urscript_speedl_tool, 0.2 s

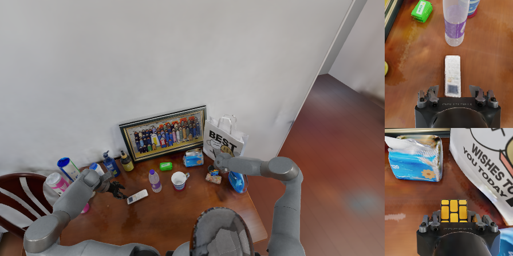R 124 1220 740, -11 92 39, 96 0 27, 53. L -426 1174 552, 35 91 20, 49 1 -87, 65. Camera 1297, -1 73 68, 100 2 0

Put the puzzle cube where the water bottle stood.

speedl(in_tool([-0.051, -0.090, -0.024, 0.03, 0.00, -0.11]), a=5) # right
rq_move(151) # right
speedl(in_tool([0.000, 0.000, 0.000, 0.00, 0.00, 0.00]), a=5) # left
rq_move(89) # left
